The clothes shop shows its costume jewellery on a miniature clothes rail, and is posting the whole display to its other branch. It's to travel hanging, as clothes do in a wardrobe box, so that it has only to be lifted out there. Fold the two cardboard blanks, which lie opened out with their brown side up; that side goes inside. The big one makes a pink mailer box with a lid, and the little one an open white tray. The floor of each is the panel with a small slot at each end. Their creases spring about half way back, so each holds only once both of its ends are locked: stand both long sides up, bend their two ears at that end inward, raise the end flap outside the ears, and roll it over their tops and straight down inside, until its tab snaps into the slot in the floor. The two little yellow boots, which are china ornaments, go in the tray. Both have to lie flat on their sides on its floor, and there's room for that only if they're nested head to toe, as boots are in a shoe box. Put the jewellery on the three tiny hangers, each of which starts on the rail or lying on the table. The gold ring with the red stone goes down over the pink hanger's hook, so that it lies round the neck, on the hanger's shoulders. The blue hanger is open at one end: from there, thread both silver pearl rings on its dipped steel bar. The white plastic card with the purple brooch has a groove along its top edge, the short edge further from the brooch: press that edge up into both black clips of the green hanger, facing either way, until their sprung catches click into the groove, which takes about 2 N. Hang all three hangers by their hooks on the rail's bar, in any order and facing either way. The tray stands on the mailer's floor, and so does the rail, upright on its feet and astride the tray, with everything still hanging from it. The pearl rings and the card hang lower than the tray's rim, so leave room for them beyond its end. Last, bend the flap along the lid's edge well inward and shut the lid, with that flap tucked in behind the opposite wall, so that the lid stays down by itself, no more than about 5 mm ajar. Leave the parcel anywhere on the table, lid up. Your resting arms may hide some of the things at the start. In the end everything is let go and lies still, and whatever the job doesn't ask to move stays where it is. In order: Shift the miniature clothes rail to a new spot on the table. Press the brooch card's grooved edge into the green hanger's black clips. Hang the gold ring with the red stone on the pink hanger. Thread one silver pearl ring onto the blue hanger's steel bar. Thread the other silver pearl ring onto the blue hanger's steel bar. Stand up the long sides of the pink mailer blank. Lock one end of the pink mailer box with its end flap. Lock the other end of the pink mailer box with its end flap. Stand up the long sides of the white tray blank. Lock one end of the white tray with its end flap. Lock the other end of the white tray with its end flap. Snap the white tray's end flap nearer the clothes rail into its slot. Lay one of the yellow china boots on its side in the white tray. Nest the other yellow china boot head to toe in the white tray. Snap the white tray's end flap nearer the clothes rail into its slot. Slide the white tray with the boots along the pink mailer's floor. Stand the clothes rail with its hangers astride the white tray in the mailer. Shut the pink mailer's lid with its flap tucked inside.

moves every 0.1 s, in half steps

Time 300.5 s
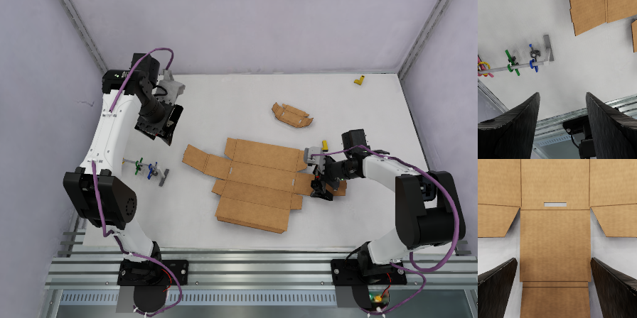C560 R550734358429569514521501598070 L441687373511596525591500459049

R500500500500500500482
hold
hold
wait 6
R500498500500500500525
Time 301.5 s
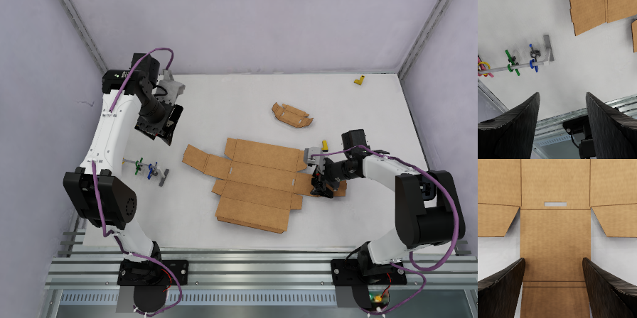C560 R550735358429569514521501598061 L441687373511596525591500459049

R500498500500500500525
R500498500500500500519
hold
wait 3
R500468500
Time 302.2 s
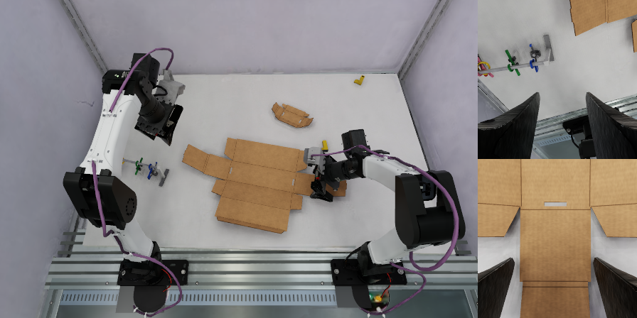C560 R550735358429569514521501598084 L440687373511596525591500459049

R500438500
R499440502
R499452506
R499482497
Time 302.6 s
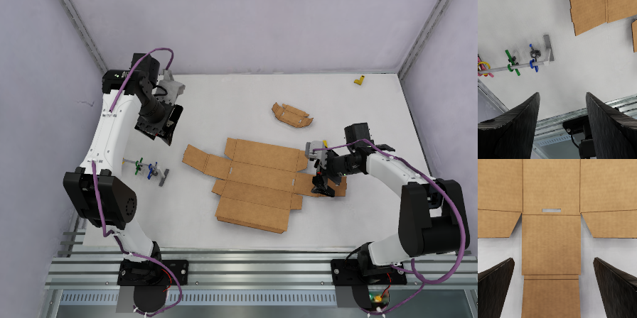C560 R550727359429568516521499598084 L440687373511596525591500459049

R501500491
R500498496
hold
hold
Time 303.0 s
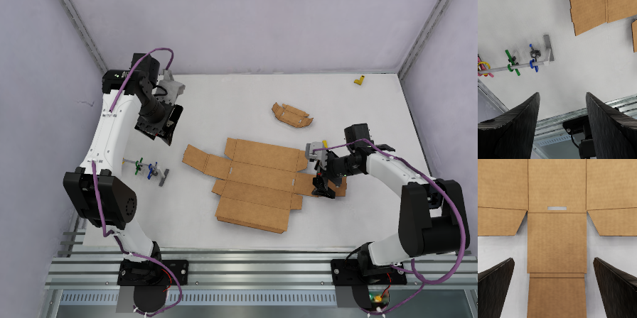C560 R550727358429569514521501598084 L440687373511596525591500459049

R500496504
R499496506
R500498504
hold
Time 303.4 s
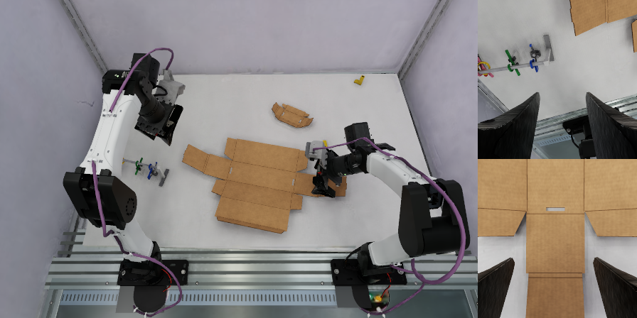C560 R550727358429569514521501598084 L440687373511596525591500459049

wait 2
R500478500
R500456500
R500464500
R500482496
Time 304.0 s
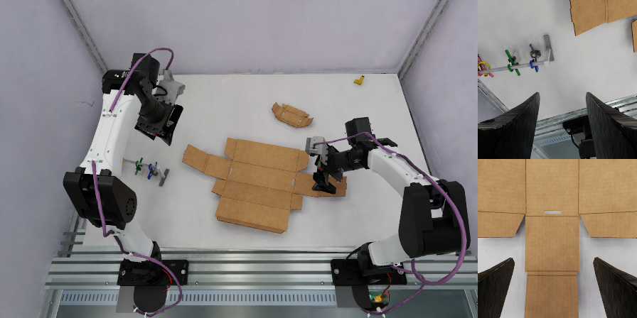C560 R550723360429569515521501598084 L440687373511596525591500459049

R502506489
R500516488
R500522488
R500528488
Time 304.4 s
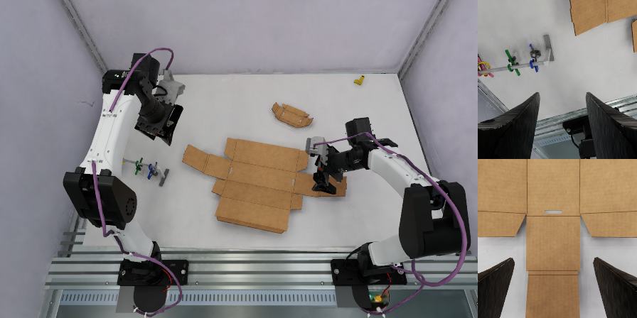C560 R550723359429569514521501598084 L440687373511596525591500459049

R501526491
R500520496
R500516496
R500514496
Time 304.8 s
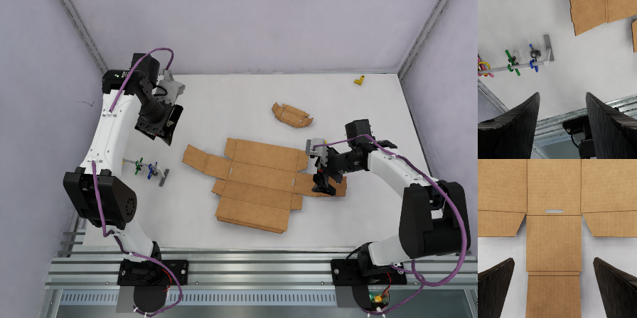C560 R550724359429569515521501598084 L440687373511596525591500459049

R500516493
R500516493
R500514493
R499508497
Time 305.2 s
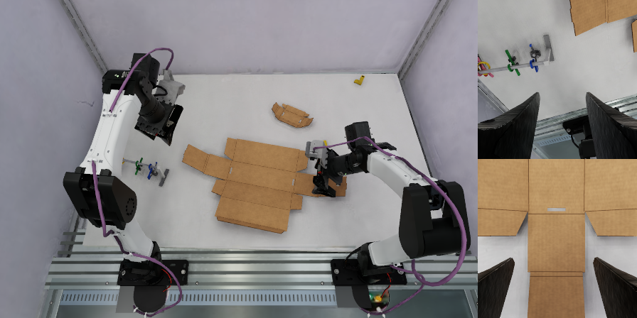C560 R550726358429569514521501598084 L440687373511596525591500459049

hold
hold
hold
hold
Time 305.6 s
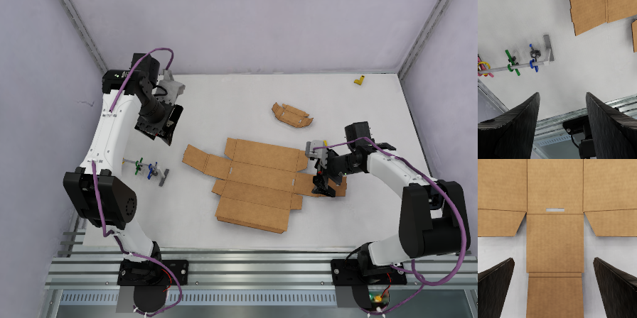C560 R550726358429569515521501598084 L440687373511596525591500459049

hold
R503508499
R505512499
R505516499
R505518499
R507516504
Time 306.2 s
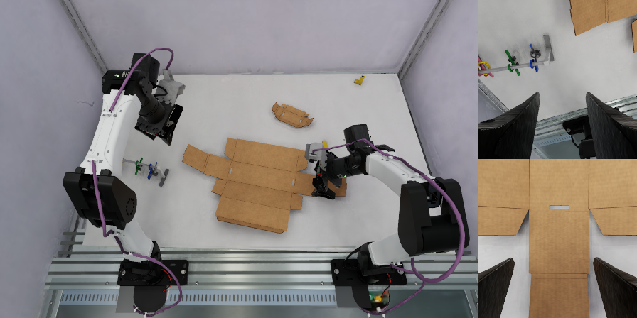C560 R550729357429569513521503598084 L440687373511596525591500459049

R509516505
R508510507
R505504507
R503500506506498501500
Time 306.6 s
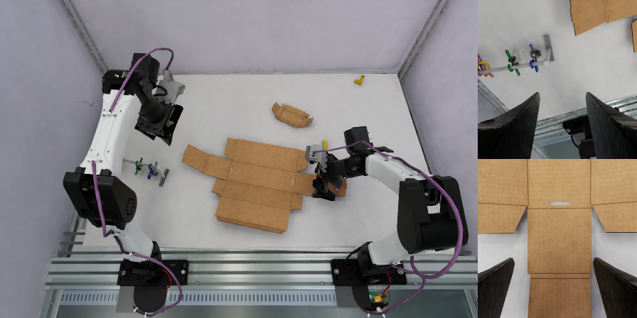C560 R551731357429569513522503598084 L440687373511596525591500459049

R503498506
R504498505
R504496505
R502496504
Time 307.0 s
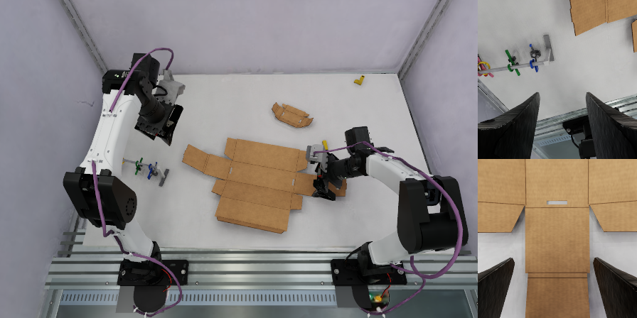C560 R551731358429569514521502598084 L440687373511596525591500459049

hold
hold
hold
R499506502
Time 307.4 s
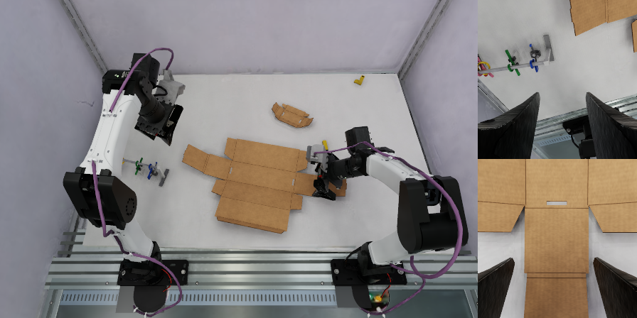C560 R551731358429569514521501598084 L440687373511596525591500459049

R501514503
R501520503
R500518500
R500518500
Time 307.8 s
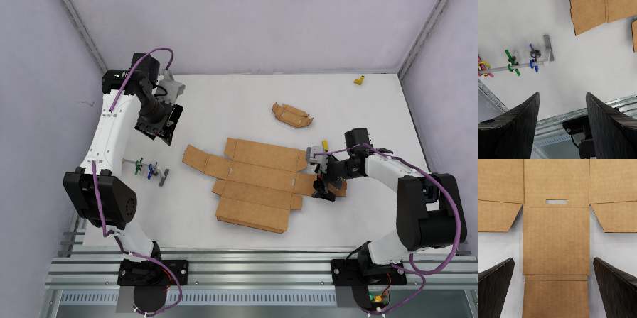C560 R551733358429569514520501598084 L440687373511596525591500459049

R501516503
R501520503
R502520501
R500514500
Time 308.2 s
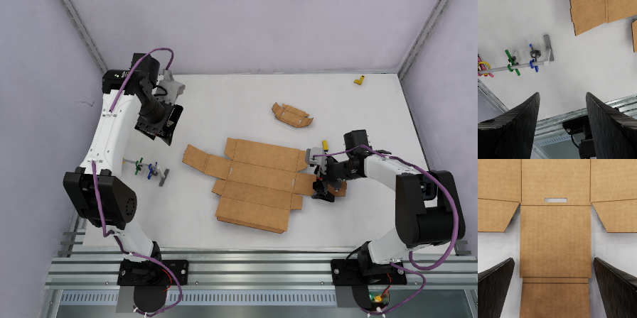C560 R551735358429569514520501598084 L440687373511596525591500459049

R501508503
R500504500
R500504500
R501504498
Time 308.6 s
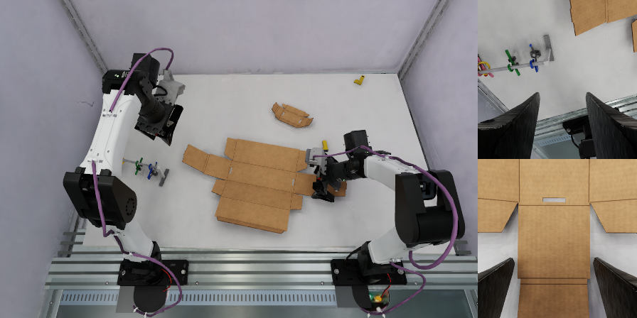C560 R551735358429568515520501598084 L440687373511596525591500459049

R501504498
R501504498
hold
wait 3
R500500500498502499475
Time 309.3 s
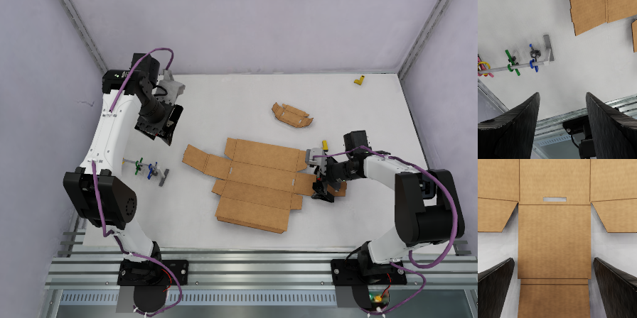C560 R551736358429569514520501598084 L440687373511596525591500459049

R500500500498502499475
R500500500498502499481
R500500500500502500483
R500500500500502500483
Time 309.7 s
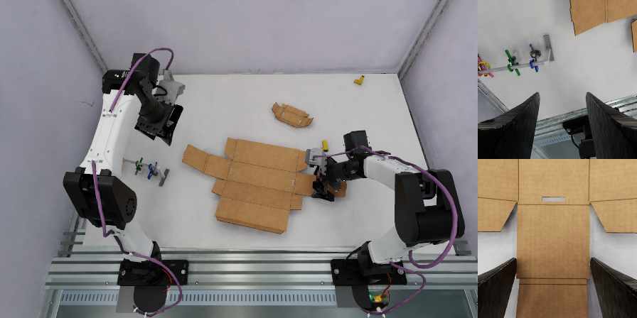C560 R551736358429568514521501598078 L440687373511596525591500459049

R500500500500500500483
hold
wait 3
R473496510498512499490
R446494522498522499490
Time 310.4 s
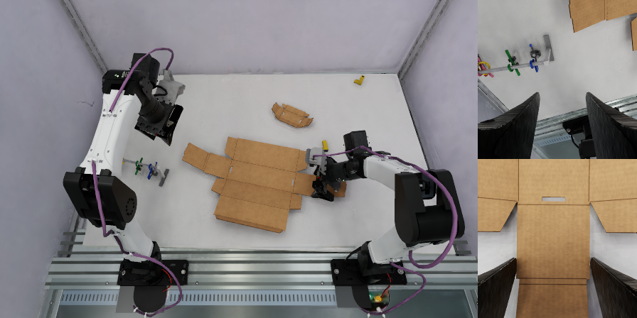C560 R550736359428568515523502597078 L440687373511596525591500459049

R430494533501530498490
R429494538502532497490
R445492542502534497490
R469492537504530498490
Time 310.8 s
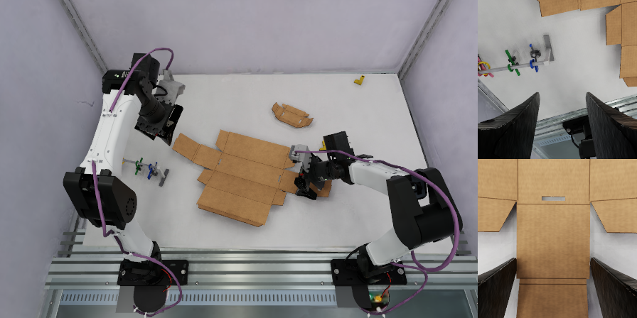C560 R539736361431569521532503595078 L440687373511596525591500459049

R474494536504526498490
R477496535505524499490
R475496532505520499490
R476496530505516499490
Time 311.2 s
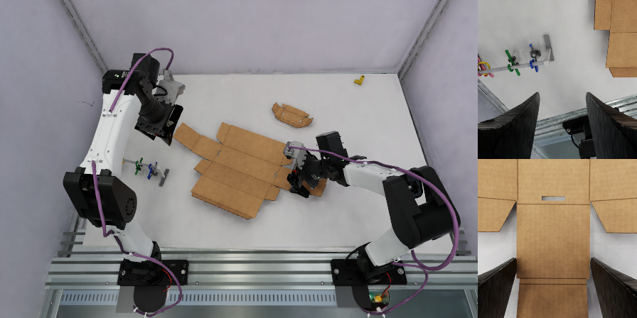C560 R536736363433569526540504592078 L440687373511596525591500459049

R478494529505514499490
R478494529505514499490
R478494529506514497490
R478494529506514497490
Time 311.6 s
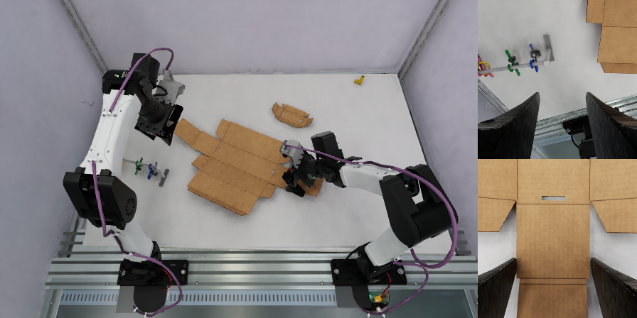C560 R533736364434569529544504590078 L440687373511596525591500459049

R484492528506512497490
R490492524505510499490
R494492522505506499490
R494492522506506497490
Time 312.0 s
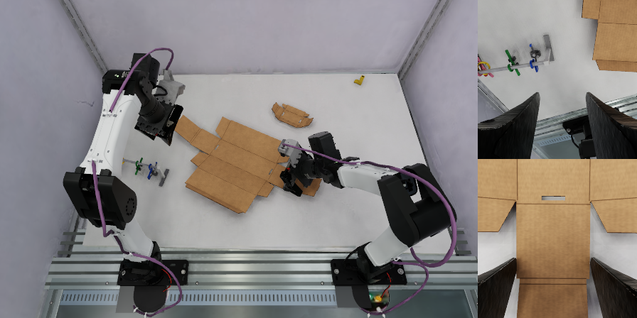C560 R532736365435569530546504589078 L440687373511596525591500459049

R494492522506504497490
R494492522506504497490
R495492520506504497490
R498492515505502499490
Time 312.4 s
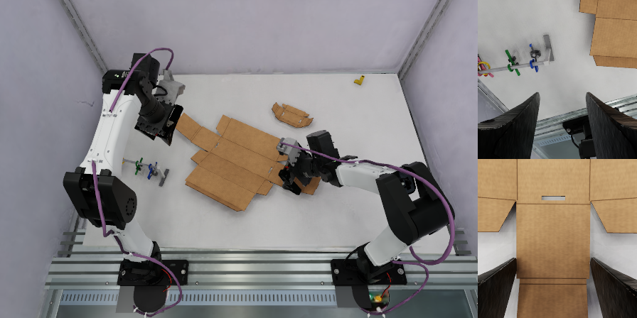C560 R531736366436570532547502588078 L440687373511596525591500459049

R498492508
R497494505
R497494505
R495494504
R495494504
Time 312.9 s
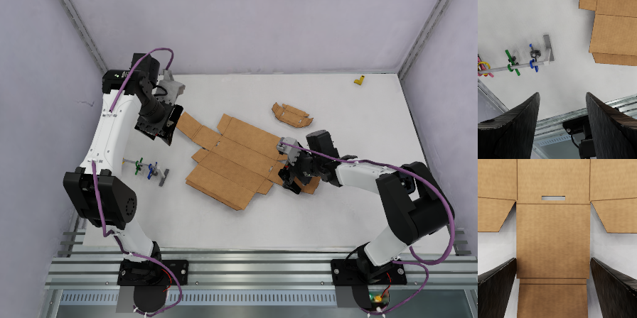C560 R532736367437570533548501588078 L440687373511596525591500459049

R496494502
R497496501
R497496501
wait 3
L533502519503474490500
L567506539505446480500
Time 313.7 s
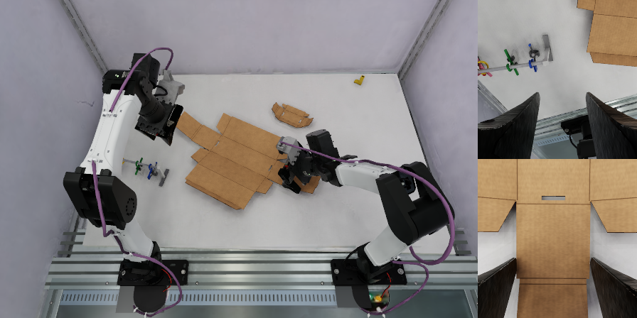C560 R531736368437570534548501588078 L442688374511596525593499463049

R498492496513500494490 L601506557505422471500
R496488495527500486490 L618506571509408466500
R497482494540500479490 L624498577509402461500
R505482491548502473490 L624492577510398455500
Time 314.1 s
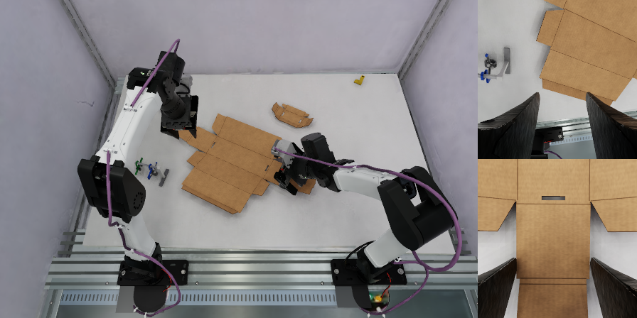C560 R528733366438568539545490589078 L459691381514595528599486499049

R515486495552506470490 L625488575509396452500
R519490499553508469490 L628490575509396449500
R522492501553510469490 L632488572506398446500
R523490504554510467490 L634488572504400442500
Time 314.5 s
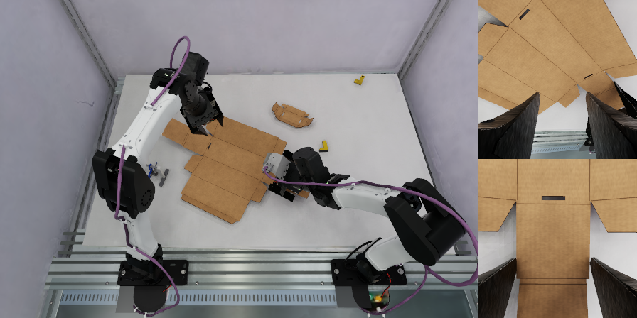C560 R526731364445564553541465584078 L477693388518592535585468541049

R523488504556512468490 L635486570501400438500
R523486504559512467490 L636488568500402437500
R526486503559512467490 L603522558501422450500
R527486502559512467490 L568556547504444465500
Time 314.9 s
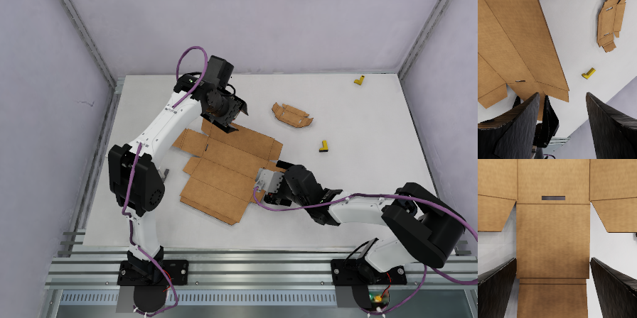C560 R525730362451557566535444575078 L495693393524588541556453568049

R529488503559514467490 L528552535505464480500
R529490503557516466490 L510526531507478488500
R531492507543516474490 L507488532512486491500
R534490509530516480490 L505484526511492493500
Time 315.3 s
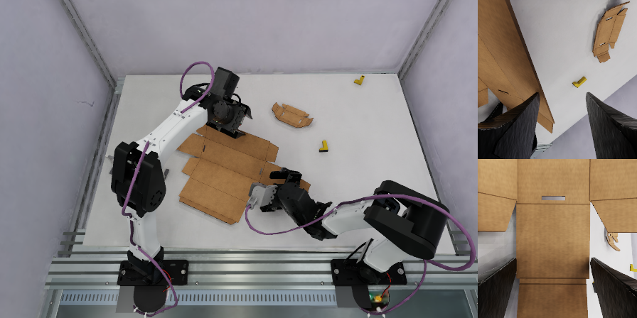C560 R523729361456545578526424559078 L498702395525587542544451575049

R538494511519514488490 L501488519509494496500
R537496508512514491490 L500490516508496498500
R533504503507510492490 L498494511505496499500
R531506502505510491490 L496496507
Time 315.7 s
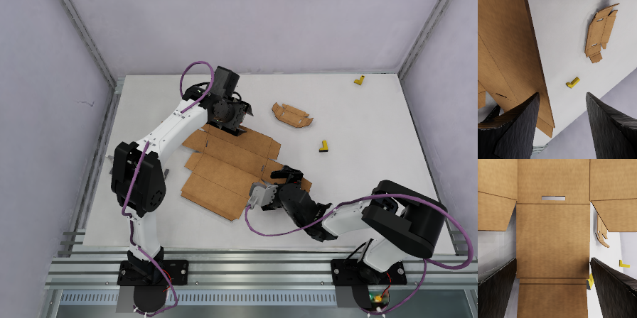C560 R525727362459541582526420553078 L499701397526585545542448574049

R528508500504508493490 L496498502
R521508500501508494490 L496500500
R513506501500504496490 L497500498
R507506500 L498500496
